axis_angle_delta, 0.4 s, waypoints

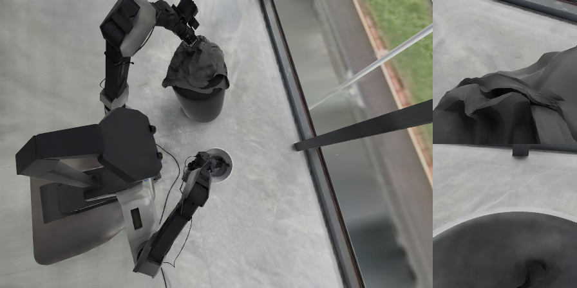R 341 -49 274, 66 -1 -75, 1 -100 2, 79. L 428 524 539, 44 17 -88, 32 -95 -2, 0. Camera 331 -94 1205, 5 16 -99, 95 -31 0

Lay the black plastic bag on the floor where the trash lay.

right position: 0.0 0.4 5.5; rotation: -0.17 -0.12 0.98 6.3; gripper: 8.0
left position: -0.4 -2.4 -0.3; rotation: -0.80 0.42 -0.43 1.3
